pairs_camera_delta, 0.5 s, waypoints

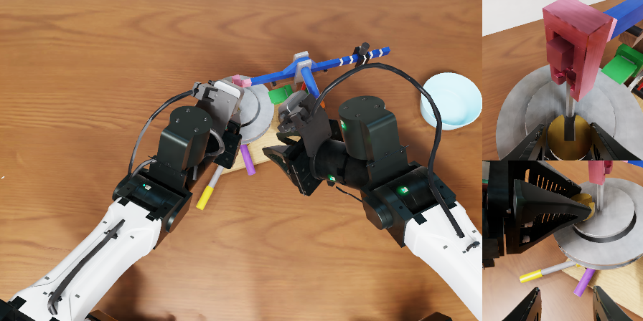R 55 -22 739, -69 -22 69, 63 -65 43, 31. L -20 -79 785, 40 -57 72, 89 44 -15, 28. Camera 898, 0 -33 -94

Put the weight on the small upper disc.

R: position x=+0 y=+0 z=+0 grip=-1 | L: position x=+1 y=-4 z=-1 rotation rx=+0.7 ry=+0.2 rz=+0.7 grip=-28
